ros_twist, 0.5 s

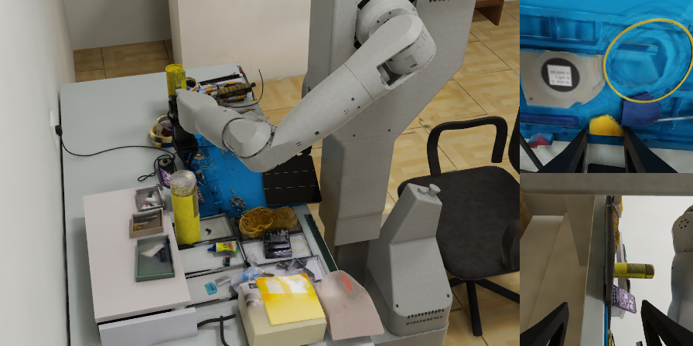R 122 -185 -2, 43 90 0, 0 0 100, 59. L 493 -193 12, 0 0 -100, -10 100 0, 29. Camera 680 1550 1299, -19 -77 -61, -97 24 0

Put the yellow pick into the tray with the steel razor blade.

right_twist: {linear: {x: 0.000, y: 0.000, z: 0.000}, angular: {x: 0.00, y: 0.00, z: 0.00}}
right_gripper: {position: 0.059}
left_twist: {linear: {x: 0.003, y: -0.001, z: 0.015}, angular: {x: -0.01, y: 0.00, z: 0.00}}
left_gripper: {position: 0.018}
